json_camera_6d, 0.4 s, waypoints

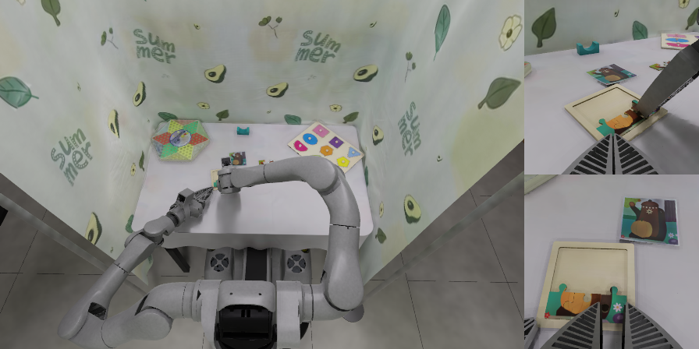R -140 38 1353, -9 6 99, 98 -17 10, 22. L -223 68 1341, 48 -43 77, 85 43 -29, 0. Camera 1177, -1 -55 -84
{"right": {"position": [-0.140, 0.038, 1.353], "rotation": [-0.172, -0.984, 0.040, 0.981, -0.168, 0.097], "gripper": 0.022}, "left": {"position": [-0.223, 0.068, 1.341], "rotation": [0.206, -0.797, -0.568, 0.854, 0.430, -0.293], "gripper": 0.000}}

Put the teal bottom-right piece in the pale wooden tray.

{"right": {"position": [-0.140, 0.037, 1.353], "rotation": [-0.174, -0.984, 0.039, 0.981, -0.169, 0.097], "gripper": 0.034}, "left": {"position": [-0.223, 0.068, 1.341], "rotation": [0.207, -0.798, -0.567, 0.855, 0.429, -0.292], "gripper": 0.000}}
